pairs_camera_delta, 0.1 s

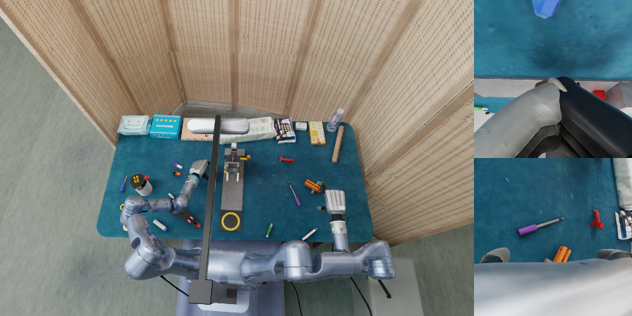R 376 172 1181, -38 -5 92, 4 -100 -3, 96, tips -13 75 142, -19 157 146, -29 85 92, -45 83 82, -60 78 70. L -125 85 1383, 69 35 63, 2 -88 47, 44, tips -1 89 122, 15 125 145, 19 65 66, 34 65 59, 50 71 53. Camera 1322, 0 -46 -89

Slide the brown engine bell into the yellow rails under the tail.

L: position x=+9 y=-11 z=+1 rotation rx=+0.5 ry=+0.5 rz=+0.6 grip=-44 thumb thumb_x=+0 thumb_y=+0 thumb_z=+0
